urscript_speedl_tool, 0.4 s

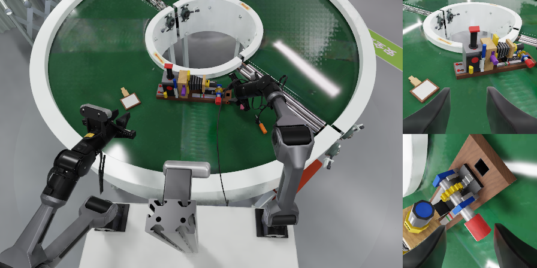R 124 824 631, -52 75 41, 45 65 -62, 46. L -246 638 408, 29 38 88, 95 -2 -30, 35. Camera 921, 1 88 47, 100 -1 0

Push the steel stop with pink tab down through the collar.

speedl(in_tool([0.015, 0.046, 0.002, -0.38, 0.18, -0.57]), a=5) # right
rq_move(144) # right
speedl(in_tool([0.000, 0.000, 0.000, 0.00, 0.00, 0.00]), a=5) # left
rq_move(162) # left
